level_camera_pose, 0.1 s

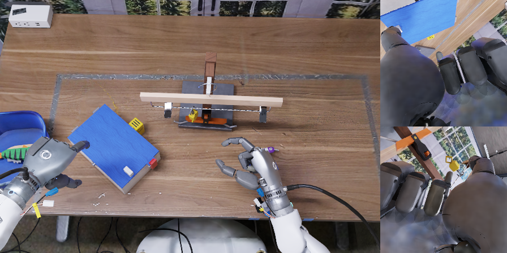R 86 1019 370, -88 30 36, -34 13 -93, 37, tips -74 -138 227, -72 -184 229, -35 -148 128, -15 -150 123, 1 -156 118. L -280 974 324, 4 97 26, 14 -26 96, 78, tips -67 126 221, -69 218 221, -27 155 120, -5 155 118, 13 161 109. Camera 1195, 0 92 40, 100 0 0
R522755343412530536466513407037t500500500i500500500m500500500r500500500l500500500 L430744331504597526514474596078t500500500i500500500m500500500r500500500l500500500

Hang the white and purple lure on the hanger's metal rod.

R528756340416544530474515405041i500499500 L430744331504597526514474596080i500499500
